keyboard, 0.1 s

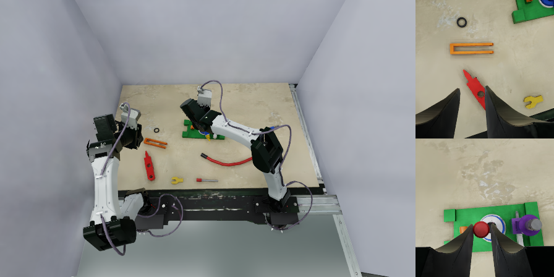R -36 794 579, 5 51 86, 99 9 -11, 20. L -305 736 407, 21 67 71, 95 3 -31, 31. Camera 966, -1 88 48, 100 1 0

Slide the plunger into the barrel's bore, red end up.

R> f3 x13 L> x1
